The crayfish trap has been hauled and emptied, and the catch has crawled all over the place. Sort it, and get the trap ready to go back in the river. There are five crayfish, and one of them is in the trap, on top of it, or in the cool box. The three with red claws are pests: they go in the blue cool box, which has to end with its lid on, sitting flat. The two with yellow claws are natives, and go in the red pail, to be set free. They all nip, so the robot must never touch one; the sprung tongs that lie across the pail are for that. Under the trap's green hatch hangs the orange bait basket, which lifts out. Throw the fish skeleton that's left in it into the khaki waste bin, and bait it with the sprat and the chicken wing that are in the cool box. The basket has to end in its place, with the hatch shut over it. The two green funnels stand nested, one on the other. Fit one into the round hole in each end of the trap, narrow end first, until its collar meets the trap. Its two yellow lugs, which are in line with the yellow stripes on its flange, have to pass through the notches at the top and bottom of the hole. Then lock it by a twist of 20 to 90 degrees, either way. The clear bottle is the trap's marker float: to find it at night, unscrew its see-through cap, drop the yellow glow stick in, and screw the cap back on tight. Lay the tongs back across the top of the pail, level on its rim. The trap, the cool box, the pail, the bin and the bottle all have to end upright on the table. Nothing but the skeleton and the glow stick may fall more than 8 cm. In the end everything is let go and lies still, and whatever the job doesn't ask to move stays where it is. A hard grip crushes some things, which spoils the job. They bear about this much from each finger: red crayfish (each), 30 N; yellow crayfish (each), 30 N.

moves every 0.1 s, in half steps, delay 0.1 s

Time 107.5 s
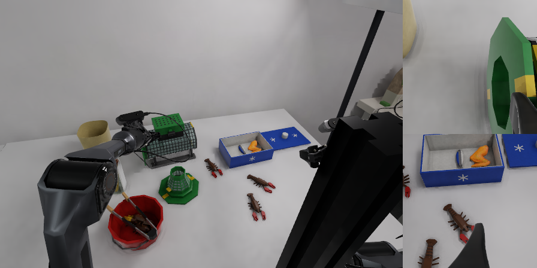C537 R576604367482561577597499523074 L441630410477565573594497533007

L496532481508500510500
L494528489500500508500
L492524492496500507500
L492524492494500507500
L492524492494500507500
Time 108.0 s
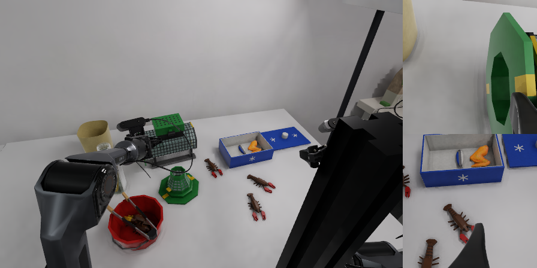C537 R576604367482561577597499523074 L442631408475558578594496533007

L492524492492500507500
L492522492493500505500
L493520494495500505500
L493516494495498505500
L493514496
